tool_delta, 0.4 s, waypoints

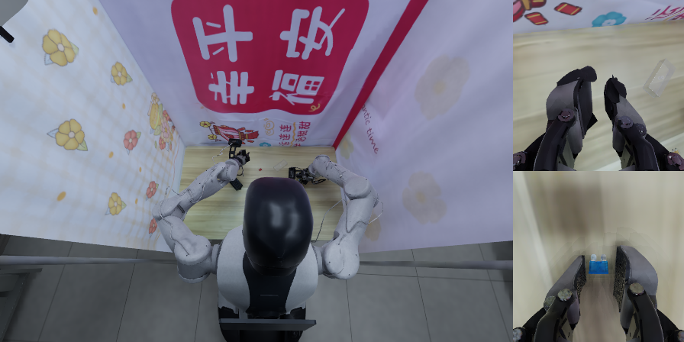R 262 1291 474, -34 94 2, 9 1 100, 26. L -62 1133 573, 39 60 70, 92 -31 -24, 8. Camera 1303, -1 92 38, 100 1 0

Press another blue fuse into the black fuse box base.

R508500492501502505481 L500500500500500500499
